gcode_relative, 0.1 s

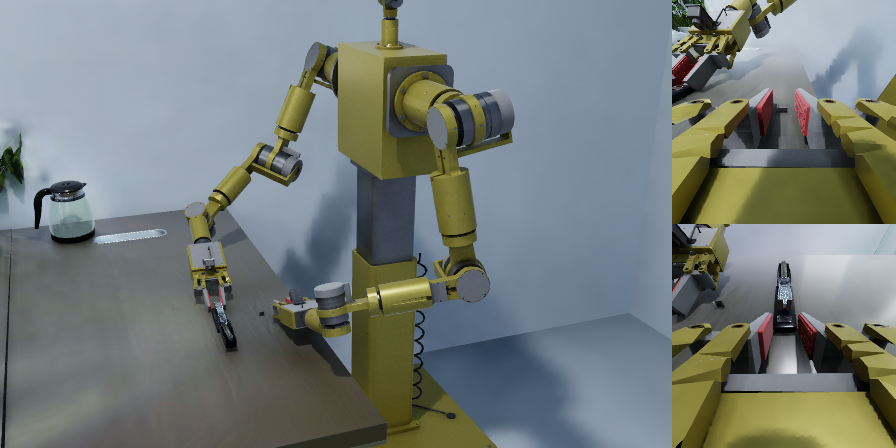R 476 34 17, 5 91 -40, 100 -6 0, 28. L 318 93 15, 5 -96 -26, -100 -5 1, 25. Base. Camera 812 1783 872, -33 -88 -34, -94 35 0

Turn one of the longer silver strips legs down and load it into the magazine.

T1 G91 G1 X0.0 Y0.0 Z0.0 A0.0 B0.0 C0.0 S16.6
T2 G91 G1 X-0.3 Y-0.3 Z-0.5 A-0.2 B-0.1 C0.0 S26.1
